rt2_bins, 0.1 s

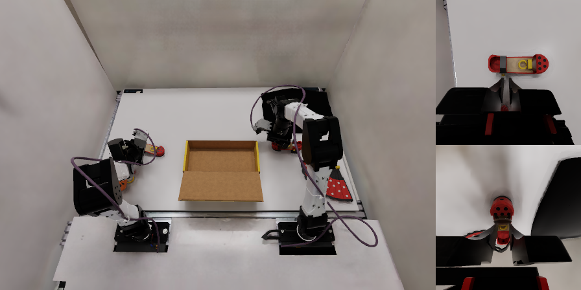R 384 -279 41, 5 -1 -100, 97 -22 5, 23. L 340 375 40, 84 -5 -55, -22 -95 -24, 12. Camera -209 2 946, 54 2 -84, 1 -100 -2

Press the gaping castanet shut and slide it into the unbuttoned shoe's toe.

0 128 129 128 128 128 128 184 128 128 128 128 128 128 231
